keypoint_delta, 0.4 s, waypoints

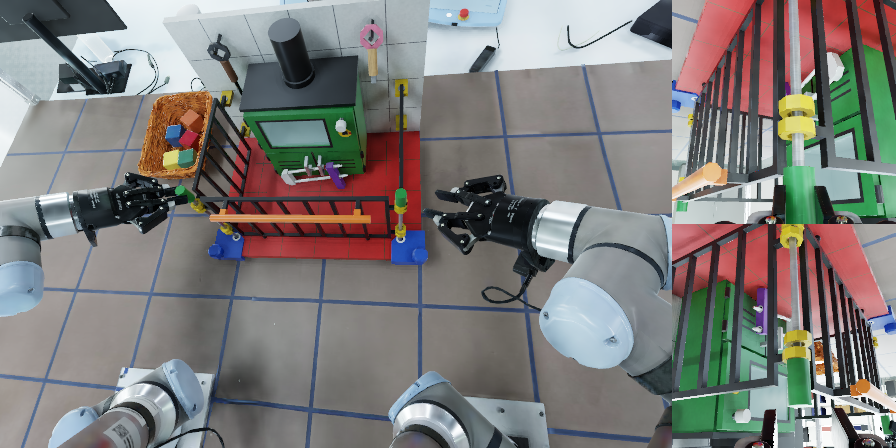R 81 569 264, -71 50 49, -56 1 -83, 36. L -414 584 331, 78 50 39, -44 -1 90, 20. Camera 895, -15 91 38, 99 16 0

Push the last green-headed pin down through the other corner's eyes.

R500500499497500498502501505 L499523500511499482493498518
